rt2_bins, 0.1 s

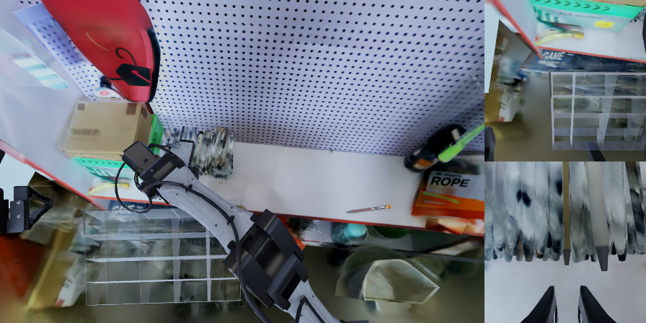R 417 114 79, 51 -6 -86, -14 -99 -1, 18. L 266 358 297, 45 -1 -89, 0 -100 1, 98. Camera 108 -30 706, 48 -2 -88, -5 -100 0

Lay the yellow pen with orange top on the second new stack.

0 128 128 128 128 128 128 211 128 128 128 128 128 128 0
